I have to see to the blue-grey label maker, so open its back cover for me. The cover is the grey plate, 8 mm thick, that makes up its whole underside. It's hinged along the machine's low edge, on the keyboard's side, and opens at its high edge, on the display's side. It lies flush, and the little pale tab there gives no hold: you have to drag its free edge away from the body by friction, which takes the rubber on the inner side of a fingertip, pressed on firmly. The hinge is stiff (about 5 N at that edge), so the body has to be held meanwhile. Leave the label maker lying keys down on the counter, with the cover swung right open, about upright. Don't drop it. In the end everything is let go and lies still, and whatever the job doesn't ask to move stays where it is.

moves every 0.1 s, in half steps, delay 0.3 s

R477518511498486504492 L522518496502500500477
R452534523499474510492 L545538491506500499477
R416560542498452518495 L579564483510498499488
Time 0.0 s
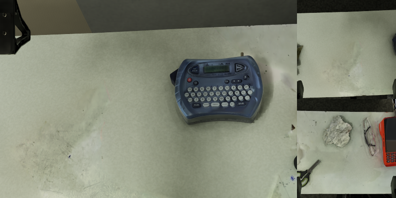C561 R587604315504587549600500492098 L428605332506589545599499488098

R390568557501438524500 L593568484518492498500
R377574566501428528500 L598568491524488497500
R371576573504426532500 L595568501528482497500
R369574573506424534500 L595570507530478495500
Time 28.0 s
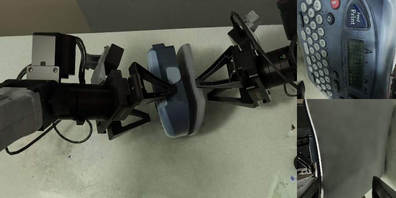C561 R495659334404526494526597503057 L476660329580557517557418508095

R549606484468522463500 L445590460468486542500
R549604484468520463500 L445590460468486542500
R535578488475516473500 L447588462468488540500
R523552491484510482500 L452584463470488538500
R509522495491506491500 L454582463472488535500
R498490498498500500500 L458578464472490533500
R500482500 L458578464472490533500
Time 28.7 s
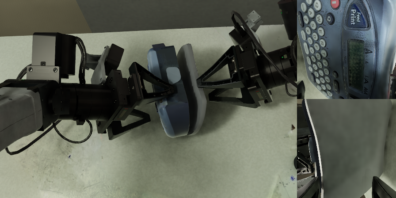C561 R495659334404526494526596502057 L476660329580557517557418508095

R502474500 L458578464472490533500
R504474502 L458578464472490533500
R502476502 L458578464472490533500
R496478498503502492500 L458578464472490533500
R490480497506502483500 L458578464472490533500
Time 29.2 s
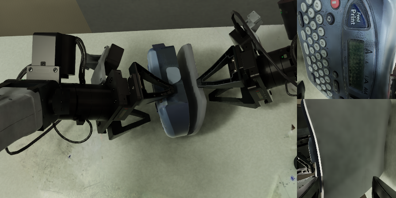C561 R495659334404526493527596501057 L476660329580557517557418508095

R483482492509502477500 L458578464472490533500
R477484489511502473500 L458578464472490533500
R478486486511500475500 L458578466474490533500
R487486489510500479500 L458578466474490533500
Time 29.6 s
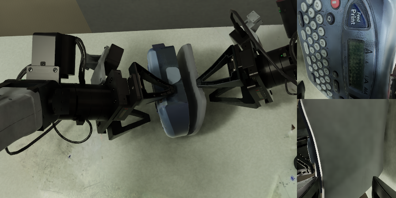C561 R495659334405530494530595499057 L476660329580557517556418508095

R498480496509500487500 L458578466474490533500
R502476498507500493500 L458578466474490533500
R502488498506500495500 L458578466474490533500
R502500498506500495500 L460578466474490533500
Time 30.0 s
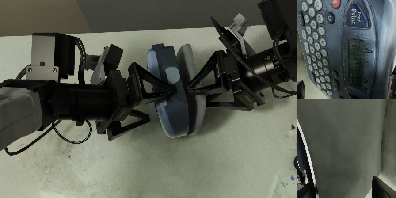C561 R491660332409542495542591501057 L475660329580557517556418508095

R506508495503502494500 L458578464474490533500
R507516493501502490500 L458580464474490533500
R513526494496506486500 L454582465472488535500
R521536494494508483500 L452586463470488538500
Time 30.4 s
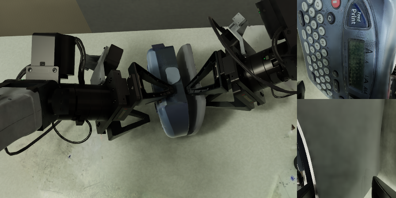C561 R491661332410543495543590501057 L475660329580557517556418508095

R540546498493514475500 L448590464470488538500
R559556501496520464500 L445592462470486538500
R568562498497522458500 L444592464472486533500
R578568495497524452500 L444592464471486531500
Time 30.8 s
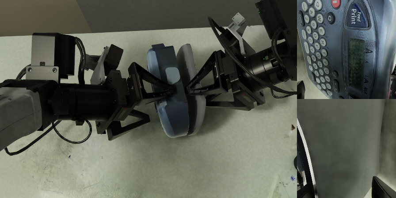C561 R491661332410543495543590502057 L475660329580557517556418508095

R584576493494524450500 L442592464471486531500
R587582490490524449500 L444592466471486529500
R591586488490524449500 L444592468473486529500
R595592485490524447500 L446590470473486529500
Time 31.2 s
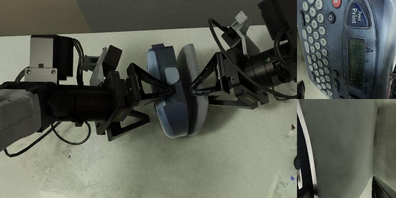C561 R493661333413549501549587507057 L475660329582555517555417508095

R595598481490524445500 L447590472473486529500
R594602479490524445500 L447590472473486529500
R584596477486522449500 L449590472473486531500
R572584476483518458500 L451590473474486535500
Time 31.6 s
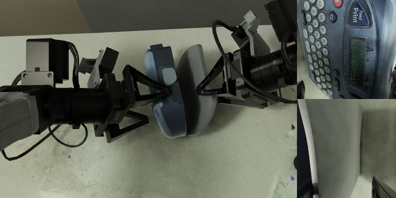C561 R497663334418556508557582509057 L474660329584552517551415508095

R560568475482514466500 L453592473474486537500
R551556474483512472500 L453592473474486537500
R549554474483510474500 L453592473474486537500
R549554474483512474500 L453592473472486537500
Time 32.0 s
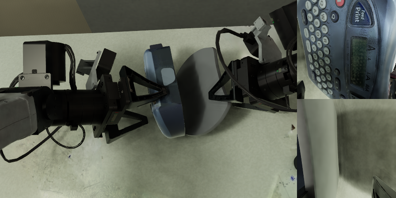C561 R502669334425565514566575507057 L474660329585550517549413508095

R549554474483512474500 L453592473472486537500
R549554474481512474500 L453592473472486537500
R534538482488508481500 L457588473472486539500
R519522488493504491500 L461586472472488541500
R506506495501506494500 L463582472472488539500
R494492501508508499500 L463580474474488537500
R490486503514516496500 L463580474474488537500
R489476509520522496500 L463580474474488537500
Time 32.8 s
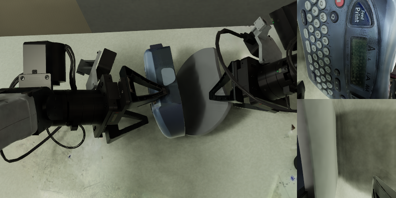C561 R502669334425565514566574507057 L474660329585549517549413507095

R491464513524524497500 L463580476474488537500
R492454519526524499500 L463580474474488537500
R493448523526520501500 L463580474474488537500
R493446525525516503500 L463580474474488537500
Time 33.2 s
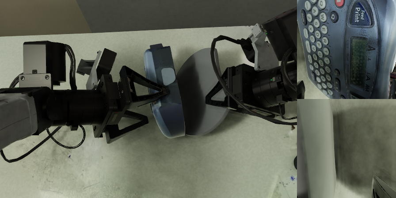C561 R501671333428567520569572506057 L474660329585549517549413507095

R493446525523512506500 L463580476474488537500
R494446521519506508500 L463580476474488537500
R492448517517504510500 L463580474474488537500
R491448513515500510500 L463580476474488537500
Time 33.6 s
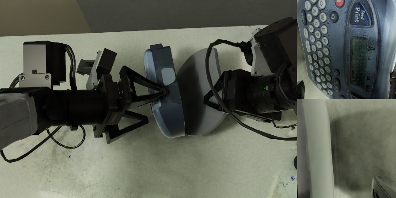C561 R501671334434569530573568504057 L474660329585549517549413507095

R491450511515500510500 L463580474474488537500
R491454511513500509500 L463580476474488537500
R493470507509498505500 L461580476474488537500
R496490500 L463580474474488537500
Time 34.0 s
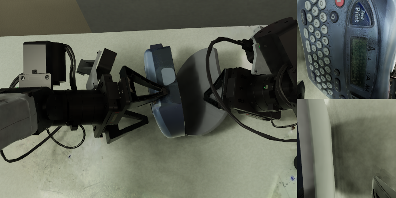C561 R501669335434567534572569504057 L474660329585549517549413507095

L463580474474488537500
L463580476474488537500
L463580476474488537500
R498502498498498500460 L463580476474488537500
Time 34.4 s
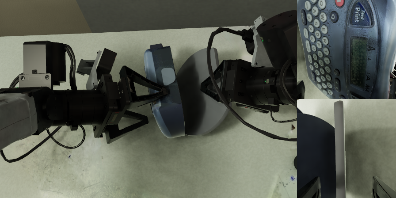C561 R500664337432563538570571508057 L474660329585549517549413507095

R500502498498498500460 L463580474474488537500
R500502498498498500463 L463580476474488537500
R500502498498500500483 L463580476474488537500
R502506498498500498493 L463580474474488537500
R504506500498502498493 L463580476474488537500
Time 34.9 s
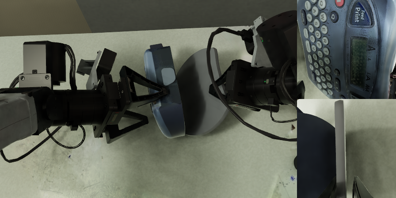C561 R499664337432563538570571508013 L474660329585549517549413507095

R504506500498502498493 L461580476474488537500
R504506500 L480542486486494522500
R504506500 L498506498500498504500
R504506500 L506492499499498512500
R504506500 L512480501498498522500
R504506500 L521488506497496547500
R502506500 L524498517497492567500
R502506500 L508518519496488557500
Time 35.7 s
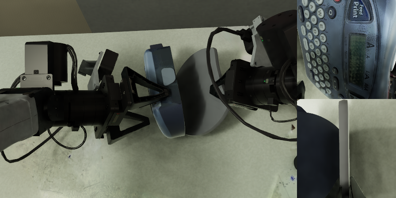C561 R499664336431562537569571509008 L475660327585550515550414508095

R502504498 L484536518495484543500
R500508496 L463556508491484531500
R500510496 L454572501488484534500
R507520491494500497493 L451566497487484530500
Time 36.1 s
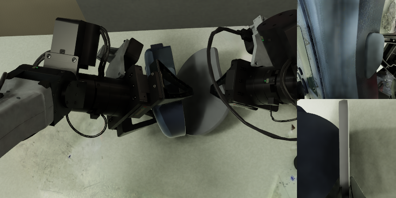C561 R499664337431562537569571508008 L482657327573567513567426505095

R513528489489502493493 L451552497489486525500
R520538484485504492493 L441542497491486523500
R528550479481506488493 L427542496493486523500
R526548477481506492493 L415540495492486521500
